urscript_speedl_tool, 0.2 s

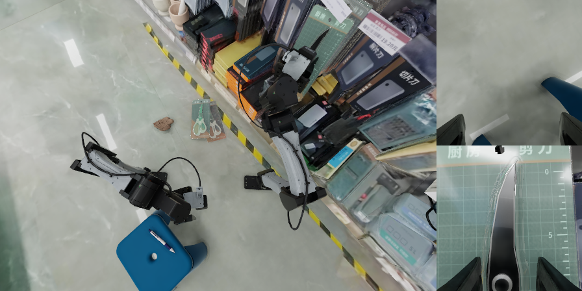R 258 428 414, 67 -16 72, 73 -4 -69, 42. L -117 702 -20, 42 89 -20, 12 -27 -95, 72. Camera 957, -3 95 31, 100 3 0

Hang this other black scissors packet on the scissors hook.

speedl(in_tool([-0.001, -0.001, 0.001, -0.01, -0.01, -0.02]), a=5) # right
rq_move(255) # right
speedl(in_tool([0.004, 0.001, -0.001, -0.02, 0.00, -0.01]), a=5) # left
rq_move(68) # left
